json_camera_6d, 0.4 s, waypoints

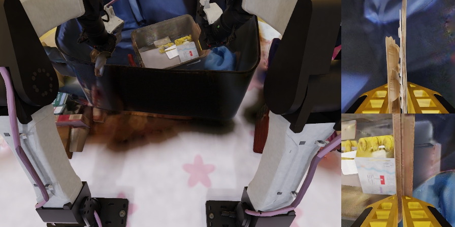R 115 -228 572, -29 8 95, 90 -32 31, 4. L -232 -227 603, -15 10 98, 86 51 8, 13. Camera 530, -2 -44 -90
{"right": {"position": [0.115, -0.228, 0.572], "rotation": [-0.334, -0.942, -0.022, 0.895, -0.324, 0.305], "gripper": 0.004}, "left": {"position": [-0.232, -0.227, 0.603], "rotation": [0.494, -0.855, 0.158, 0.857, 0.510, 0.081], "gripper": 0.013}}

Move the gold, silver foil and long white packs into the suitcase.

{"right": {"position": [0.118, -0.228, 0.572], "rotation": [-0.341, -0.940, -0.022, 0.899, -0.333, 0.283], "gripper": 0.000}, "left": {"position": [-0.232, -0.219, 0.616], "rotation": [0.479, -0.857, 0.187, 0.863, 0.499, 0.074], "gripper": 0.000}}
